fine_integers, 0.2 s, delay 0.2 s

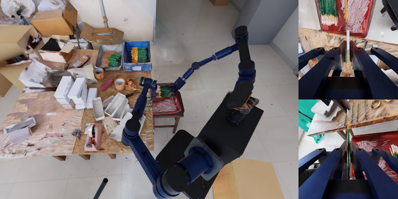R 435 -180 78, 22 69 -69, 71 -60 -37, 5. L 525 -53 76, 28 -24 -93, -71 59 -37, 6. Camera 23 523 1077, 41 -44 -80, -74 -67 -1
43548,-17985,7799,-22735,-8652,-6499,512,52492,-5263,7603,-12435,26625,-5191,631

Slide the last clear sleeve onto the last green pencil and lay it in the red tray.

43551,-17977,7808,-22712,-8664,-6501,229,52341,-5579,7634,-12461,26622,-5179,394
